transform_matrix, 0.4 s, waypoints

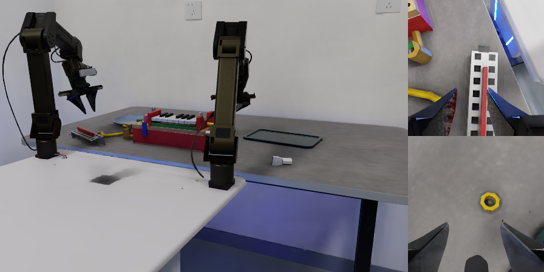R 512 -132 100, 52 40 -75, 58 -81 -2, 56. L 212 308 122, -12 -46 -88, -94 34 -6, 32. Camera -817 -631 371, 88 40 -26, 41 -91 -1
right matrix: 0.621 0.584 0.523 0.512 0.429 -0.812 0.396 -0.132 0.656 -0.022 -0.755 0.100; gripper: 0.056
left matrix: -0.327 -0.938 -0.115 0.212 -0.818 0.342 -0.463 0.308 0.474 -0.057 -0.879 0.122; gripper: 0.032

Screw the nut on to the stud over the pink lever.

right matrix: 0.637 0.468 0.612 0.538 0.344 -0.884 0.318 -0.138 0.690 0.008 -0.724 0.077
left matrix: -0.397 -0.914 -0.082 0.214 -0.784 0.384 -0.488 0.337 0.478 -0.130 -0.869 0.109; gripper: 0.033
